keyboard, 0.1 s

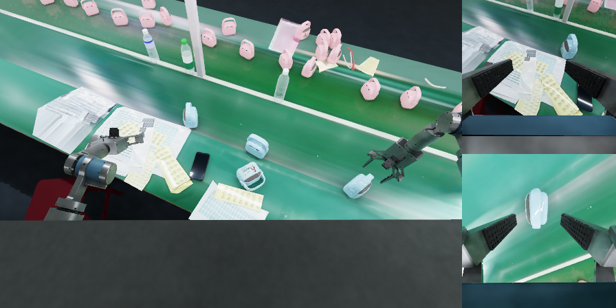R 589 841 370, 0 100 1, -59 -1 81, 80. L -410 752 507, -3 69 72, 100 1 3, 93. Base. Camera 1015, 0 88 48, 100 0 0

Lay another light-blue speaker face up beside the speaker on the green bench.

R> f10 s1 x29
